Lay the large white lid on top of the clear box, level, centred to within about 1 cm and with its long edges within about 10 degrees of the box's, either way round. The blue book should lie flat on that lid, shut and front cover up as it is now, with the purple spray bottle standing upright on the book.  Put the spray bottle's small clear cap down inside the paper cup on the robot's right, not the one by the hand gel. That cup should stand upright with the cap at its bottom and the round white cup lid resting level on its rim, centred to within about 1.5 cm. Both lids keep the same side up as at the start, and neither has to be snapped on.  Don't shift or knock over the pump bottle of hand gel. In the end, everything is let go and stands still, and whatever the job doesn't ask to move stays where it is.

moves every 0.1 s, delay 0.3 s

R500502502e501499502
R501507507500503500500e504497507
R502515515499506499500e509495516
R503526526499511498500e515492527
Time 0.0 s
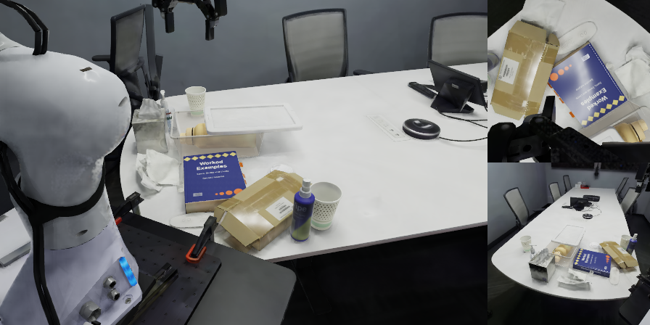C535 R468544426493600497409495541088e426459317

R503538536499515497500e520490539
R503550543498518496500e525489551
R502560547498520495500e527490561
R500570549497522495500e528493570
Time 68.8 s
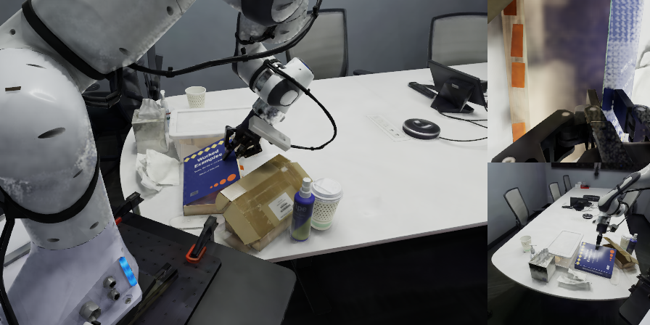C535 R481642464440579490422439486020e494506388

R466473489499499496488
R467478489501500488492
R469482490502501480495
R473487490503501478500
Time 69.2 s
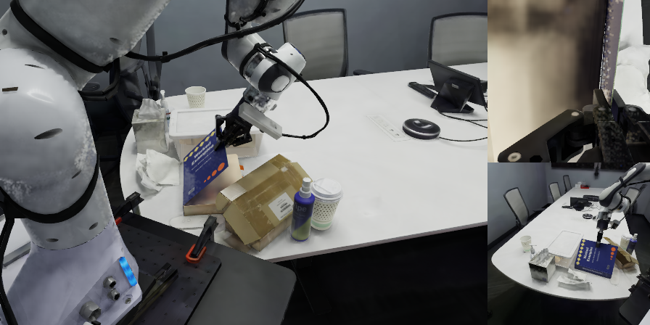C535 R473630463439579489423438485007e489495385

R475489490502501480500
R479493490501500484500
R483496491501501488496
R487498491500501490496
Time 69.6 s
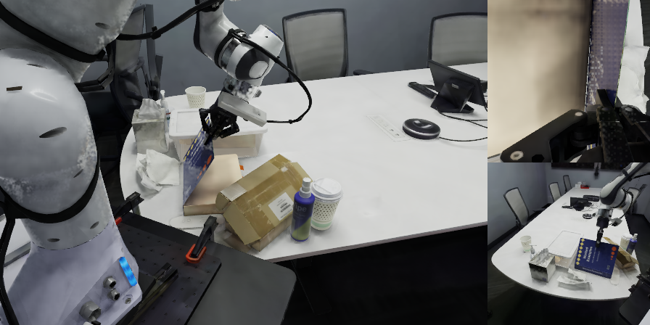C535 R466625462451587492415450483003e481485383

R489499491500501490496
R489499491500501490496
R490500492500501491496
R493501492499501494496
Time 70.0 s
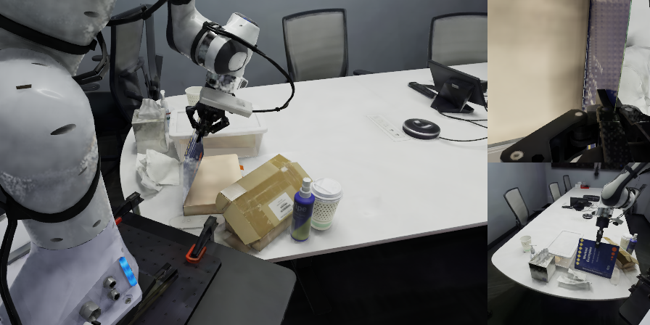C535 R462623461461592494410460482003e474478383

R496502492499501496496
R499503493498501497496
R499503493
R500503493
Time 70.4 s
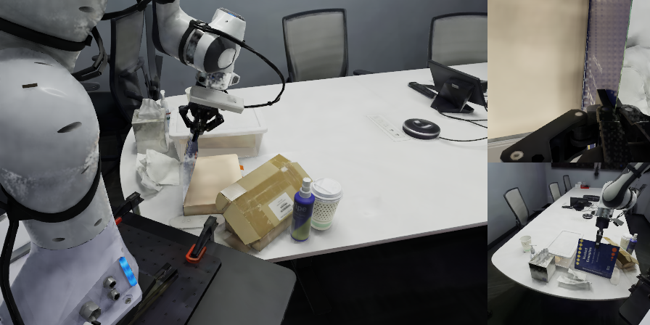C535 R459622461468595496407467482003e470475382

R500503493
R500503493
R500503493
R501503493
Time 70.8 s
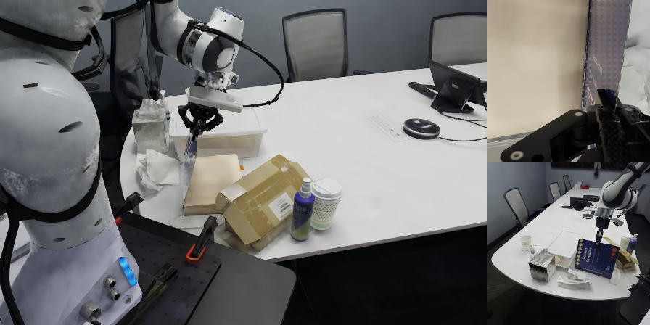C535 R458622461469595496407468482003e469475382

R501504493
R501504493
R501504493
R501504493
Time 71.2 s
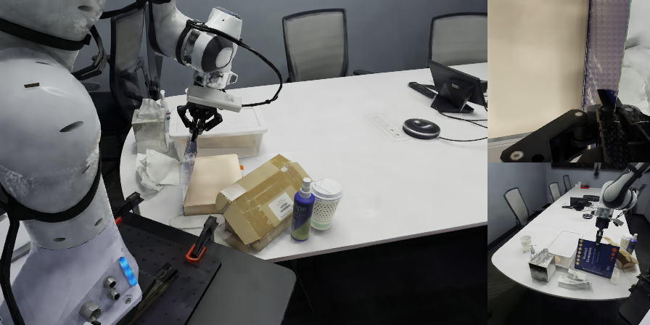C535 R458621461469595495407469482003e468474382

R492491490500503492496
R483478488501505485496
R477459486502505478496
R476441485502504474496
R487428489503503473496
R498420494504503473496
R505419496505502474496
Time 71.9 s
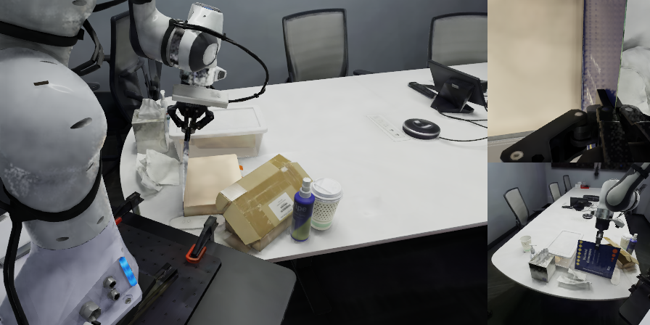C535 R454620459477597497404477484004e463471382

R509420498504502476496
R508417499504502479496
R505413501503502483496
R503416502503502487496
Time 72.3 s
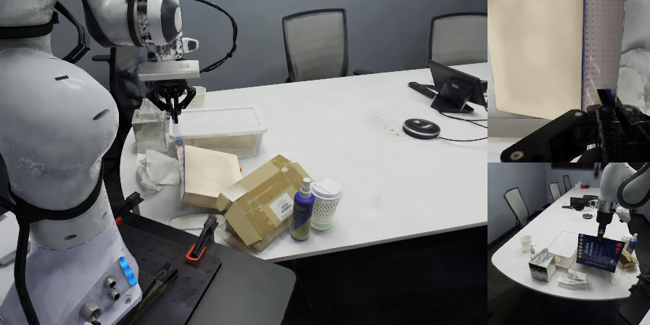C535 R448603456504600500401504484004e444460369

R501420503503501490496
R499416506503501494496
R497409508503501497496
R499421512503500498496
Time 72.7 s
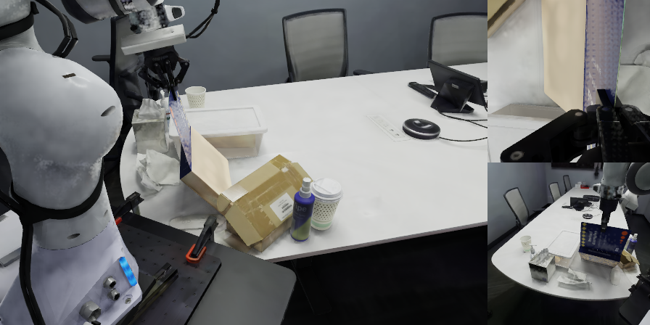C535 R450586455519598500403518485004e433456355

R506411514504499497495
R507427514504498498496
R503419513503498499496
R499411512503498500496
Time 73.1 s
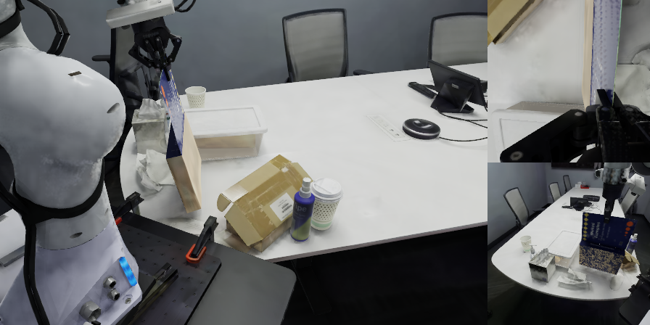C535 R448574453521598499403520487004e428455347

R497421512503497500496
R497412512504497500496
R498428511504497500496
R504423517503497500496
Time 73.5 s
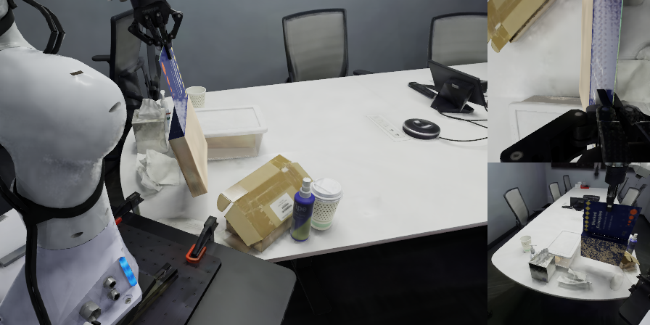C535 R450559454522597499403522488004e425455341

R510417524503497500496
R509428524503497500496
R516439534503497500496
R522453542503497500496
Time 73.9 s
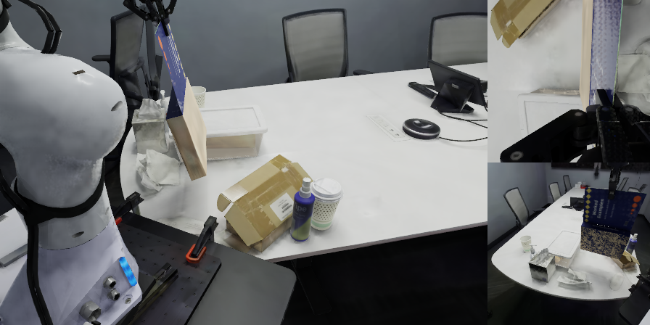C535 R451546454523597500403523489004e424455337

R528462548502497500496
R535468553501497500496
R539471556501497499496
R540472557501496499496
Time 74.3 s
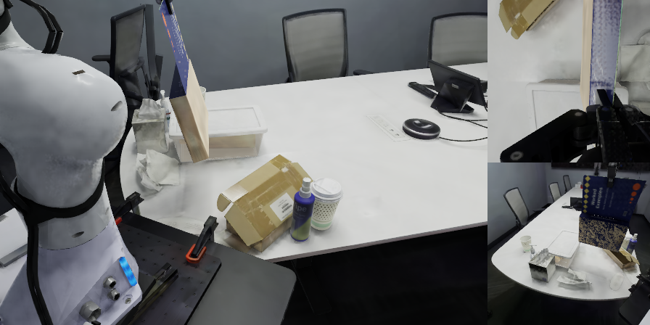C535 R454537459522598501403522489004e426455340

R540471558502496498496
R539471558502497499496
R539470558502497499496
R539470557502497499496
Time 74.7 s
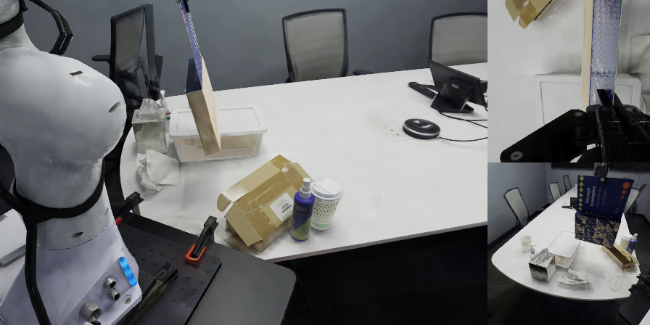C535 R462538470521598500403521489004e433455351

R540470557502497498496
R540470555502497498496
R541470555502497498496
R541470555502497499496
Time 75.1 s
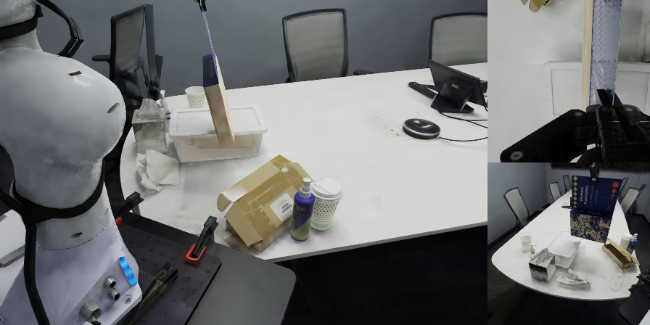C535 R471539482521598501403521488004e440458363

R541471554502498499496
R541471554502498499496
R541472554502498499496
R540472554502498499496
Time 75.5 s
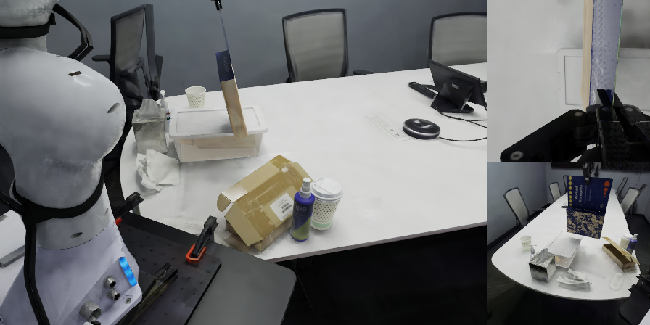C535 R480541494521598501403521487004e447463375

R540475554502498499496
R540478554502498499496
R540480552503498499496
R536489545503498499496
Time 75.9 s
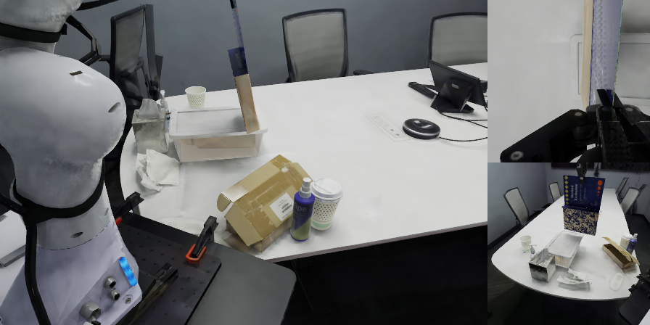C535 R489542506521598500403521487004e453471387

R530495536503498499496
R524497527503498498496
R520495520502498498496
R518489516502498498496
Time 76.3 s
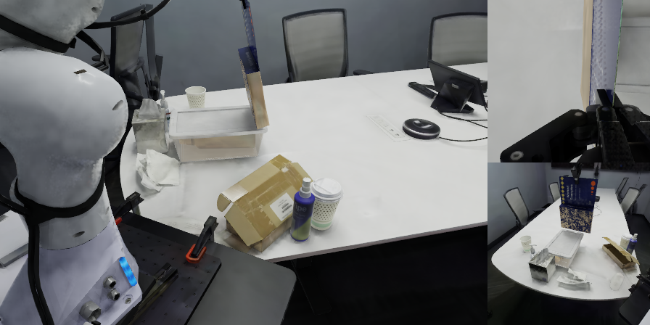C535 R497545518521598500403521487004e457483399

R516482514503498498496
R515479511503498498496
R514481509503498498496
R513483508503498498496
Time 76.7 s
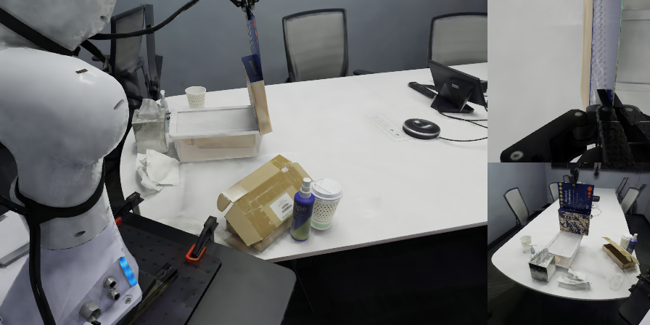C535 R499553522520598500403520487004e459490404

R513486507503498498496
R513489507503498498496
R514491507503498498496
R514491507503498498496
R514491507503498498496
R513491507503498498496
R513491507503498498496
R513491507503498498496
R513491507503499498496
R511491506503499498496
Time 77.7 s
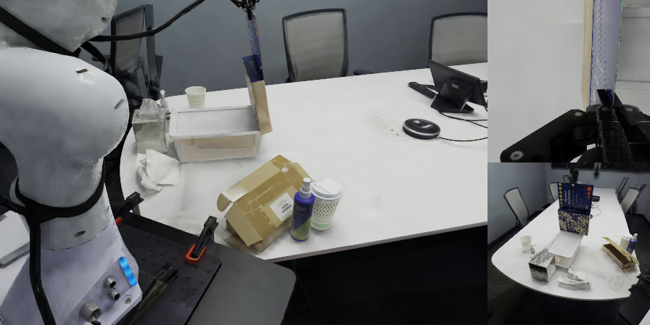C535 R500553523520598500403520486004e459492405

R506492505
R500492503
R495492500
R493493499
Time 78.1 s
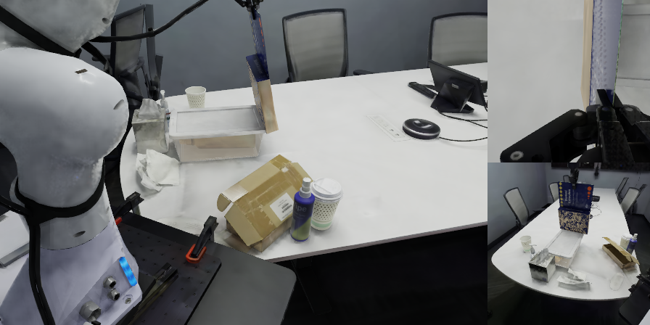C535 R504553524522597502404522486004e459492405

R492495498
R493496497
R494498495
R497499494
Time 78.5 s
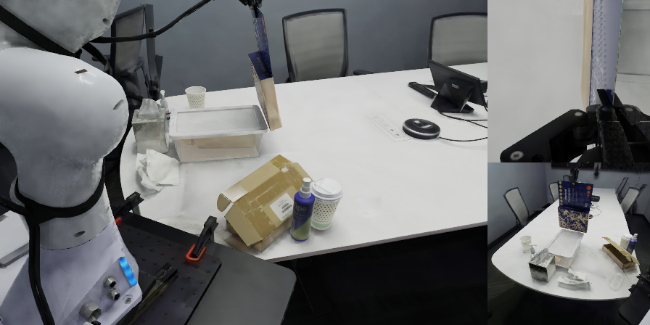C535 R505552525523597504404524486004e460493406

R499499494
R499499495
R500498497
R500498498
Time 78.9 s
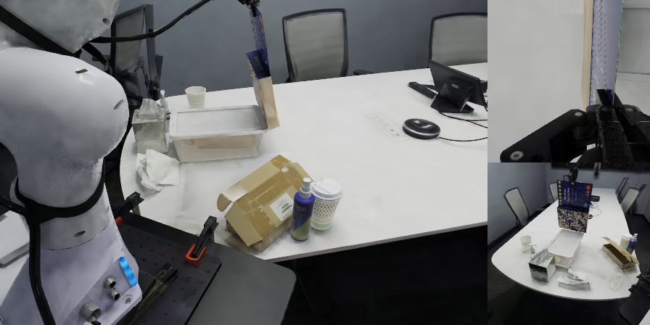C535 R503551525523597504404523485004e459492406

R500498498
hold
hold
R499501499
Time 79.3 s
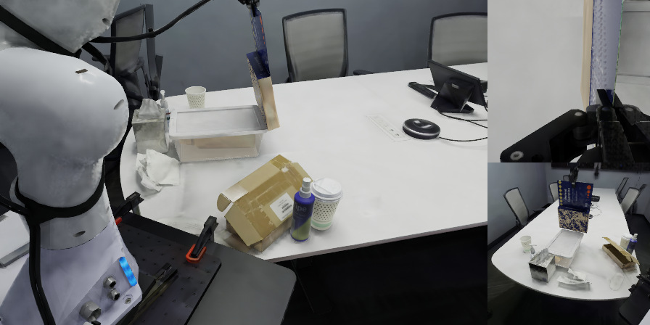C535 R503551525523597503404523485004e459492406

R498502499
R498502499
R499502499
R499502499
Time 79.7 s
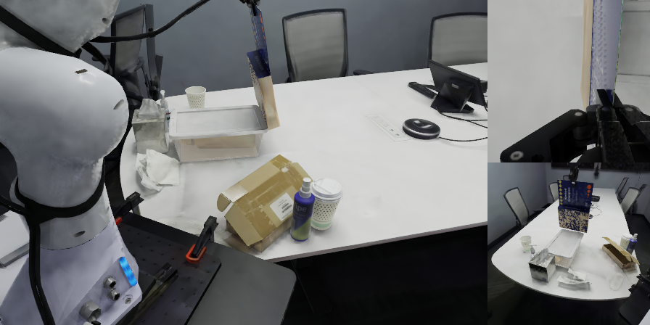C535 R504550525522597503404523485004e459492405

hold
hold
hold
hold
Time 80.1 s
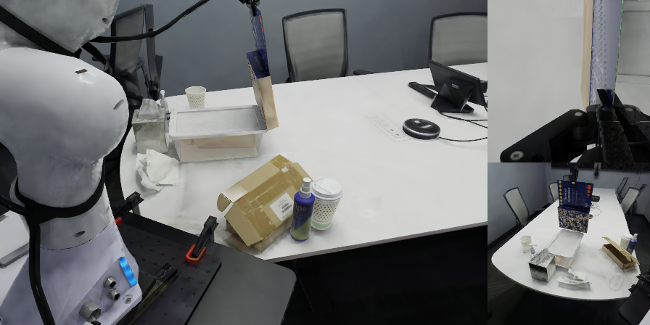C535 R503551525522597503404522485004e459492405

hold
hold
hold
hold
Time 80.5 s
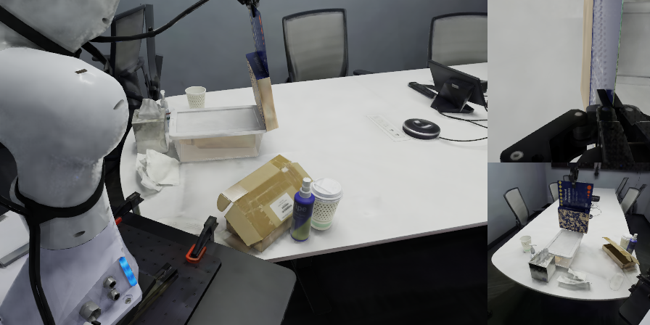C535 R503551524522598503404522486004e459492405

hold
R501501501
R501501502
R501500502
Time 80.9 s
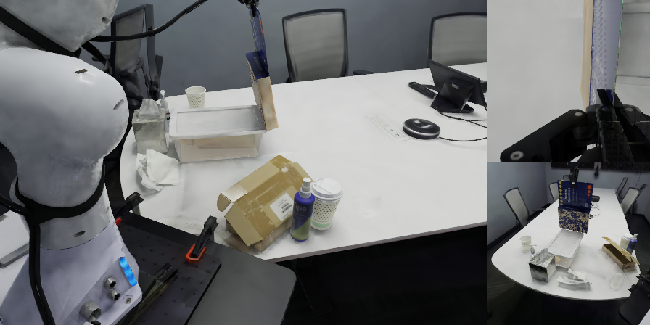C535 R503551524522598503404522486004e459492405

R501500502
R501500502
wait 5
R489502499
R478504498
R468505496
R459505493
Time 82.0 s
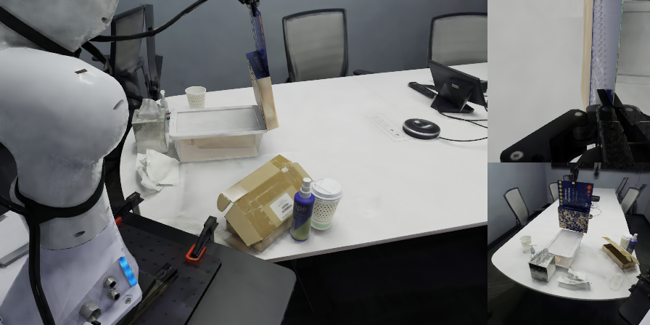C535 R503551524522597503404522486004e459491405

R456504491
R455504489
R455505489
R453506488
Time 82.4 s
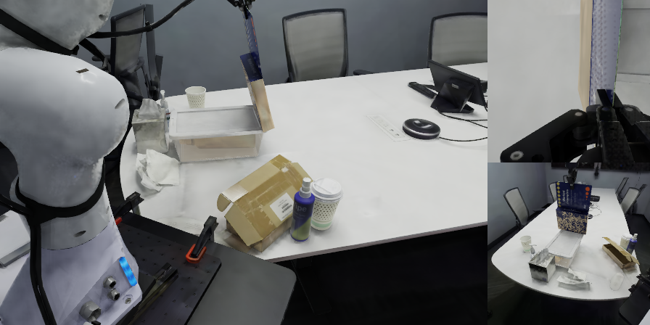C535 R496553525522597504404523486004e457488403

R453508489499500502496
R453510489498501503496
R454512489498501505496
R455514490498501506496
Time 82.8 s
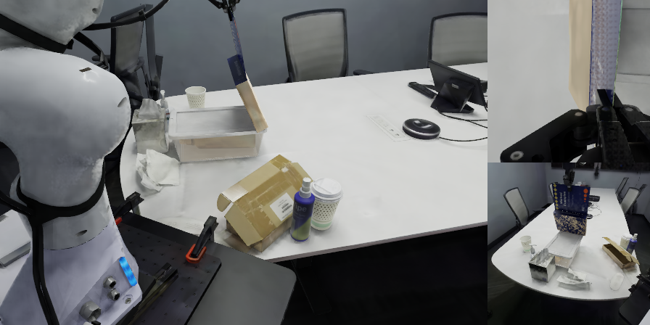C535 R486553523523597504404523485004e454484401

R456518490499501507496
R457520491499501507496
R457524491498501507496
R457527491498500507496
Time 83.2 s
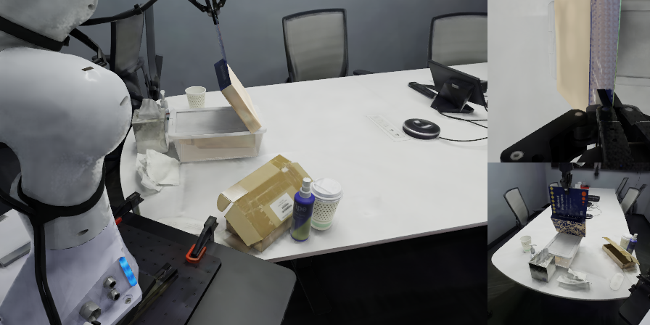C535 R473556521520598503403520485003e451480399

R457530491498500507496
R457533491498500506496
R458535491499501506496
R459537492499501505496
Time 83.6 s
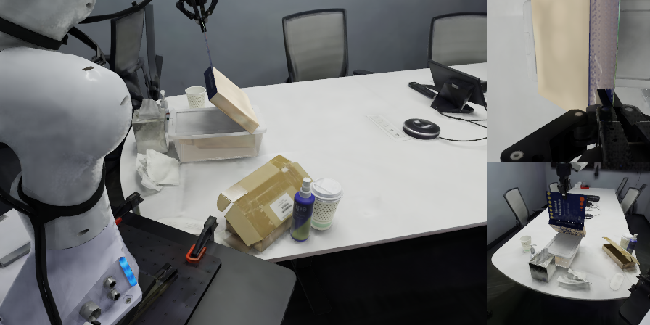C535 R463562519516599503402516485003e449479398

R462539492499501505496
R464540493498500505496
R471531494498500504496
R475531496498500504496
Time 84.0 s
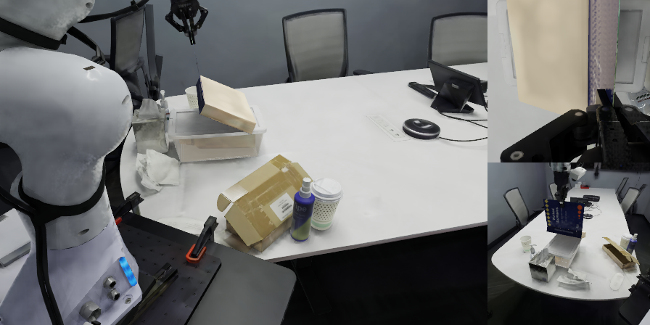C535 R455571518513599503402513485003e448479398

R477530497498501504496
R478531498498501504496
R481526499498501504496
R482525500498501504496
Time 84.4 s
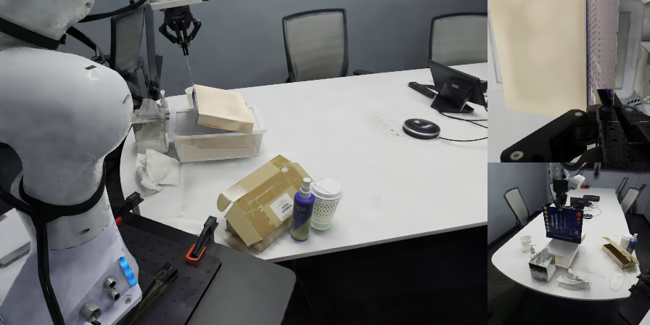C535 R449578516511599503402512485003e447479398

R483523500498501504496
R483523500498501503496
R483523500498501503496
R484520500498501503496
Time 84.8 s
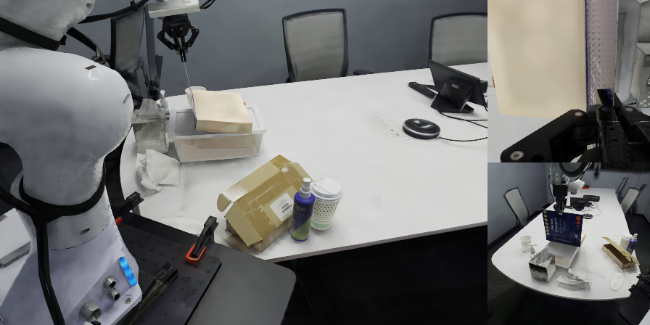C535 R448582516510599503402511485003e448480399

R485520501498500503496
R485520501498500503496
R485520501498500503496
R485519501498500503496
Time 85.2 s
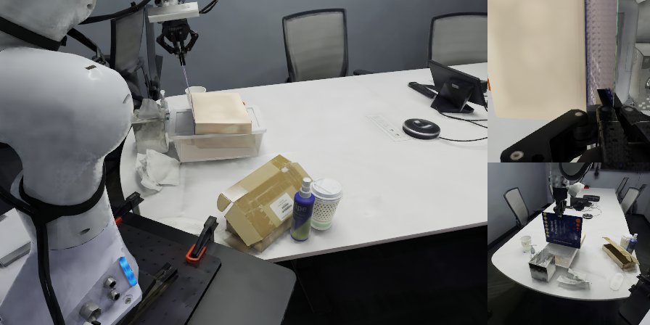C535 R447585515509600503402510485003e448480399

R486517501498500503496
R486514501498500502496
R486513501498500502496
R487513501498500502496
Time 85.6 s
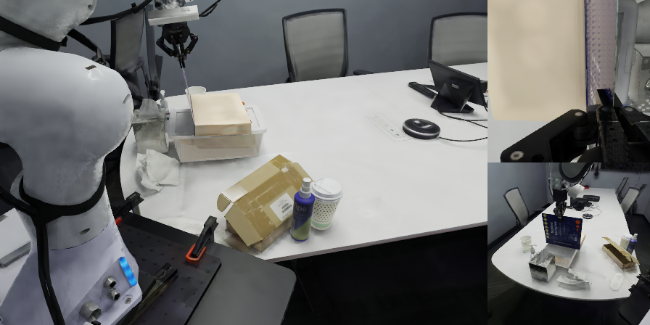C535 R446587515509600503402509485003e448481400

R487513501498500502496
R487512501498500502496
R490508501
R493504501
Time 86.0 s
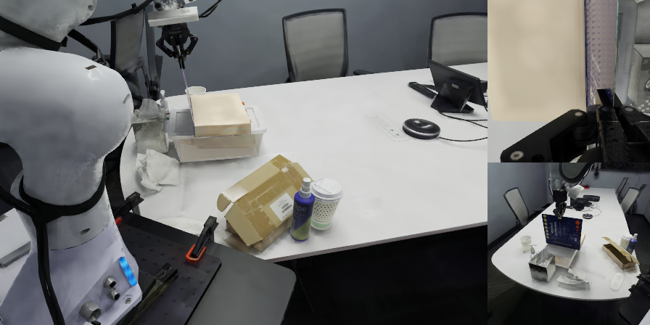C535 R446588515509600503402509485003e448481400

R496503501
R497503501
R497503501
R497503501
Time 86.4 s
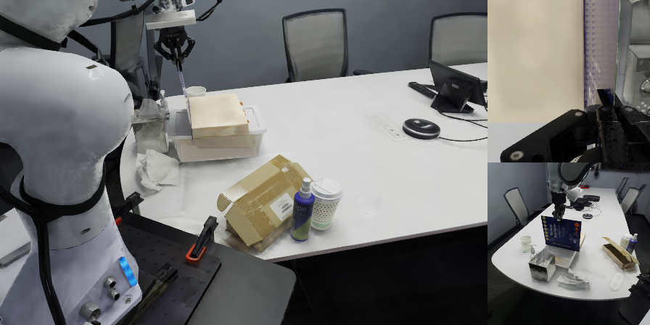C535 R444590515508600502402508485003e447482401

R498503500
R499503499
R500503499
R500503498
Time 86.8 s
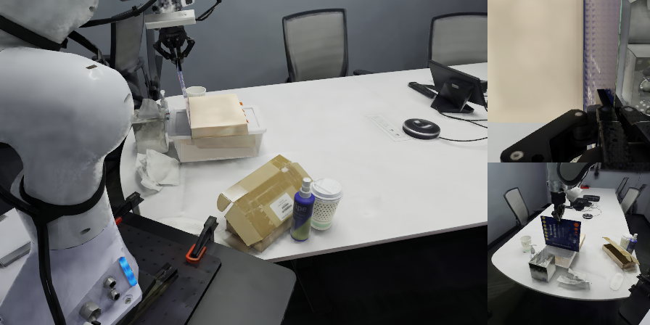C535 R443590516508600502401508485003e448483402

R500503498
R500502498
R500502498
R500502498
R500502498
R500502498
R515499499499500500540
R530496500499500500540
R539494501499500500540
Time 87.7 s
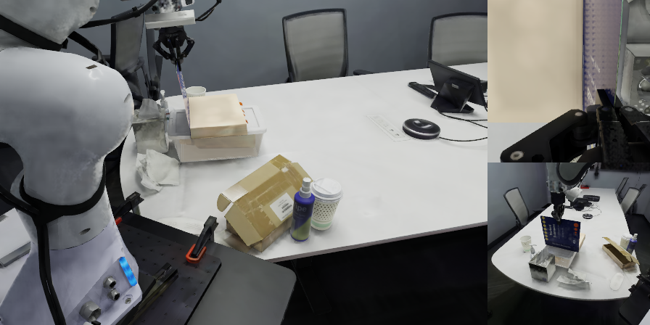C535 R443590516507600501401507485003e448483402

R551493505500499499539
R557493507501498498529
R556495508501498497520
R556501508500498497511
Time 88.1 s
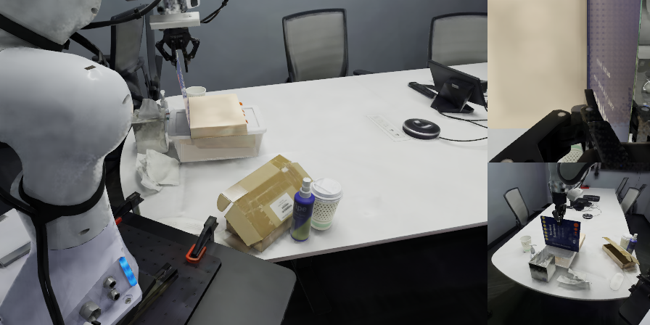C535 R447591516505600500401505487030e450484402

R556506509500498497500
R554508509500498497500
R553514509500498497500
R552518509500498497500
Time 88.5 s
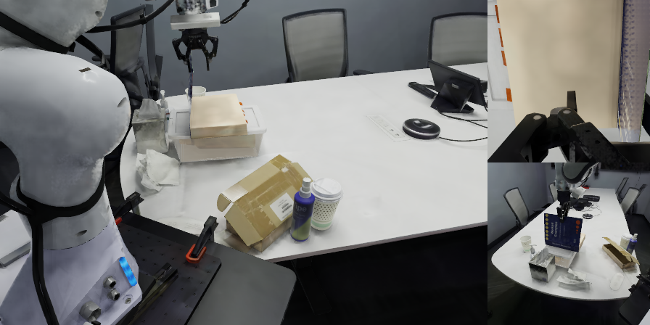C535 R460592517504600500401504487055e454487403

R549520509500498497500
R546524509501498496500
R544528510501497496500
R541528510502497496500
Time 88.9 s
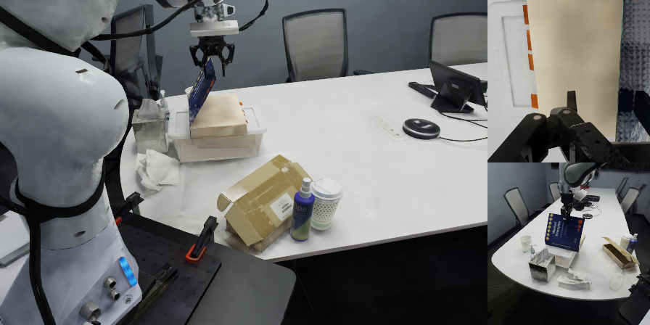C535 R472598519504600500401504487055e458492406

R539532512502497496500
R537535512503497495500
R531525511503497495500
R527523511503497494500
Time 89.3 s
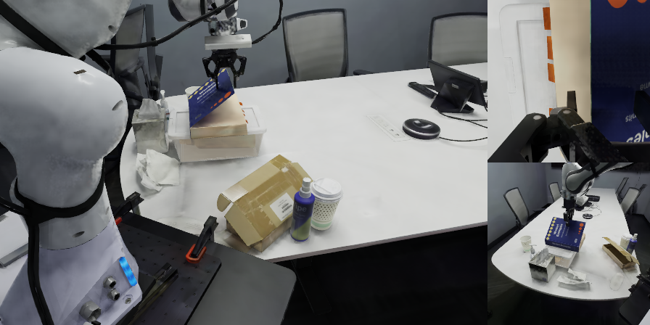C535 R480607519503600498401502488055e462499409

R525520510503497494500
R523516510503497494500
R522514509503497494500
R521508508503496493500
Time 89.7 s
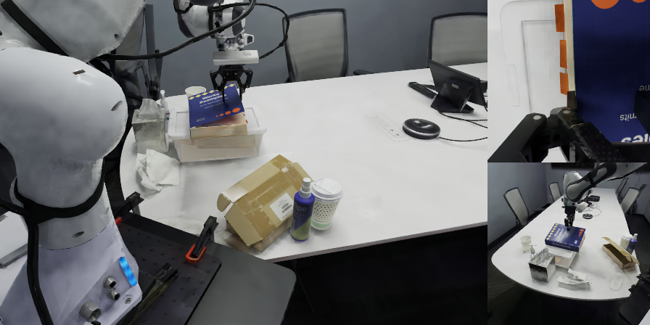C535 R484618520502600498401501488055e464507412

R520503508503496493500
R520482507503496493500
R520463507502496493500
R519464505502496493500
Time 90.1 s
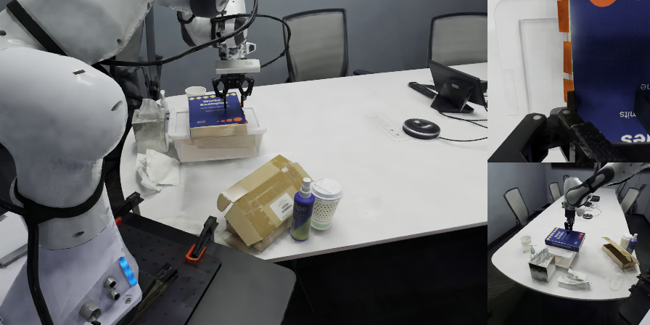C535 R485625521501600498401500489055e465511413

R516469501501497493500
R514477497500497494500
R512483495499497494500
R512486494499497494500
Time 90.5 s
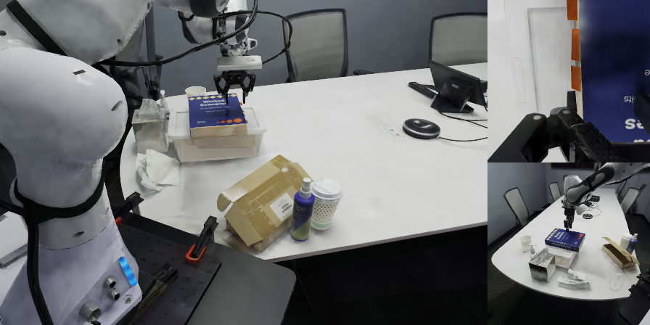C535 R487621523502600501401502488055e465511413

R512487494499497494500
R512487494499497495500
R510490493499498496500
R506494494499498497500
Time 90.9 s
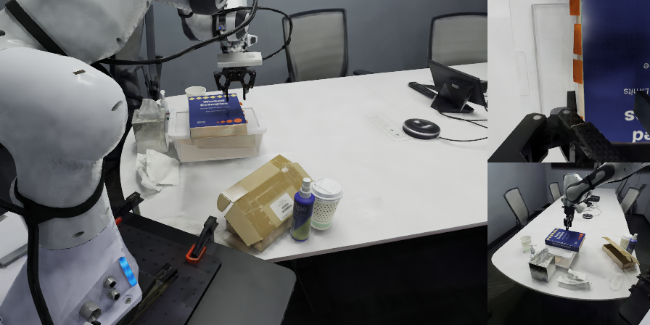C535 R488619524503600502401503488055e465510413

R503499495
R500502497
R499503499
R499502501
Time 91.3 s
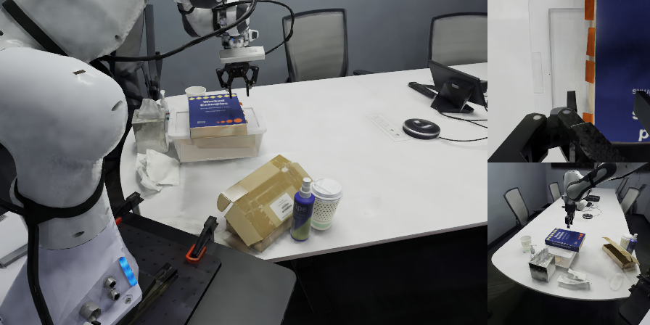C535 R491616523506600501401506486055e464508412

R500501503
R500500504
R500500504
R500500504
